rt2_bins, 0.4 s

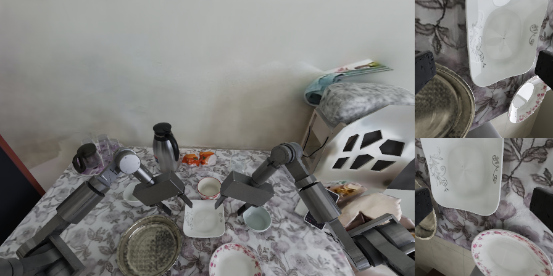R 497 -82 117, 1 44 -90, 0 -90 -44, 94. L 511 111 100, -3 -50 -87, 1 -87 50, 94. Base. Camera 56 1 798, 80 0 -61, 0 -100 0

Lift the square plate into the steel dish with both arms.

0 128 128 128 128 128 128 1 128 128 128 128 128 128 1 138 128 128
